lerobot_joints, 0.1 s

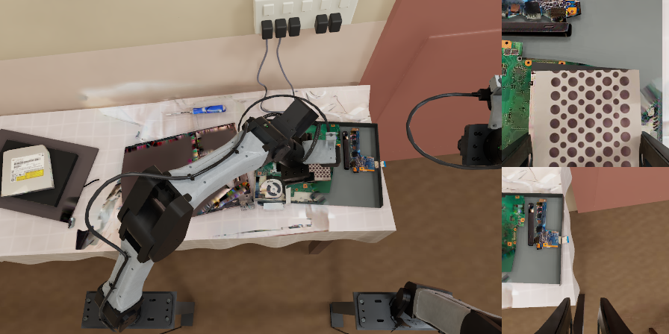R joints -13 78 98 -85 -5 -10, 274 -356 307, 45 -1 -89, -2 -100 0, 19. L joints -47 128 104 -41 19 40, 323 -111 75, 3 -52 -85, -100 0 -4, 65. Camera 12 7 889, 36 3 -93, 0 -100 -3
{"right_j1.pos": -12.6, "right_j2.pos": 77.7, "right_j3.pos": 98.4, "right_j4.pos": -84.5, "right_j5.pos": -5.1, "right_j6.pos": -10.0, "right_grip.pos": 20, "left_j1.pos": -46.5, "left_j2.pos": 127.8, "left_j3.pos": 103.8, "left_j4.pos": -41.1, "left_j5.pos": 19.5, "left_j6.pos": 39.8, "left_grip.pos": 66}

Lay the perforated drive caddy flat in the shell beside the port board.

{"right_j1.pos": -12.6, "right_j2.pos": 77.7, "right_j3.pos": 98.4, "right_j4.pos": -84.5, "right_j5.pos": -5.1, "right_j6.pos": -10.0, "right_grip.pos": 19, "left_j1.pos": -50.4, "left_j2.pos": 133.1, "left_j3.pos": 114.1, "left_j4.pos": -44.1, "left_j5.pos": 17.5, "left_j6.pos": 35.8, "left_grip.pos": 25}
